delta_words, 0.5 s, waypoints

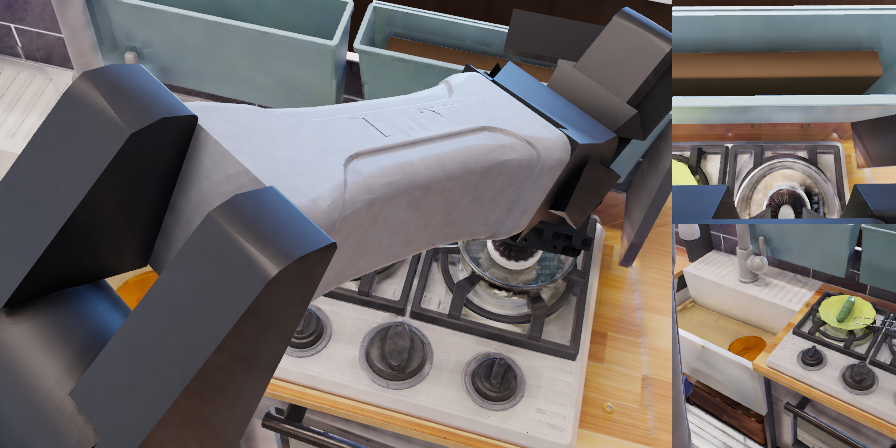R 145 540 361, 17 78 60, 96 1 -28, 28. Camera 628, 0 83 56, 100 0 0

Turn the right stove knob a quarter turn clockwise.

R left 5 up 41 near 25 tipnear 10 cw 2 tipleft 3 close 1
